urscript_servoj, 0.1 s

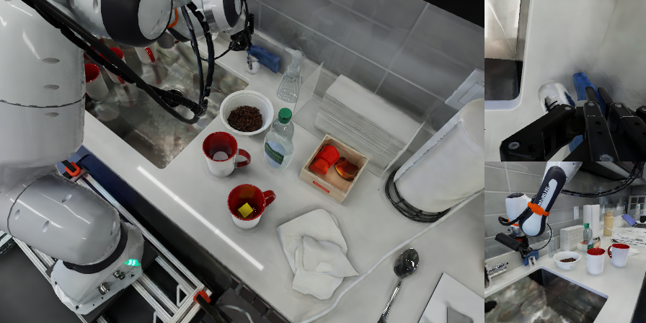R joints 15 36 -1 -105 -31 155 118, 694 163 64, 34 -14 -93, 92 25 30, 7. Camera 82 -335 822, 34 29 -90, 66 -75 1
servoj([0.2697, 0.6338, -0.0179, -1.8289, -0.5418, 2.7094, 2.0596])
rq_move(234)

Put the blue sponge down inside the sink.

servoj([0.2855, 0.5909, -0.0194, -1.8264, -0.5195, 2.6356, 2.1070])
rq_move(255)
